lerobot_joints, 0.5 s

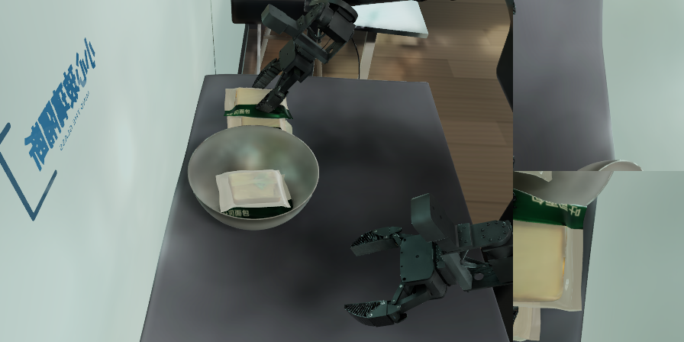R joints 0 -44 14 -120 -71 52 -39, 445 -244 186, 62 9 -78, 13 -99 -1, 77. L joints 57 11 4 -143 7 26 -2, 267 232 198, 80 -11 -59, -14 -99 -1, 105. Camera 383 639 875, 5 -69 -73, -100 -8 1
{"right_j1.pos": 0.2, "right_j2.pos": -44.1, "right_j3.pos": 13.7, "right_j4.pos": -119.6, "right_j5.pos": -71.4, "right_j6.pos": 52.4, "right_j7.pos": -38.8, "right_grip.pos": 73, "left_j1.pos": 57.3, "left_j2.pos": 10.7, "left_j3.pos": 4.0, "left_j4.pos": -142.7, "left_j5.pos": 6.7, "left_j6.pos": 26.4, "left_j7.pos": -1.7, "left_grip.pos": 100}

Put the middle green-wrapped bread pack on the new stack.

{"right_j1.pos": 4.0, "right_j2.pos": -46.9, "right_j3.pos": 16.0, "right_j4.pos": -107.3, "right_j5.pos": -59.5, "right_j6.pos": 41.1, "right_j7.pos": -22.8, "right_grip.pos": 71, "left_j1.pos": 57.3, "left_j2.pos": 10.7, "left_j3.pos": 4.0, "left_j4.pos": -142.7, "left_j5.pos": 6.7, "left_j6.pos": 26.4, "left_j7.pos": -1.7, "left_grip.pos": 100}
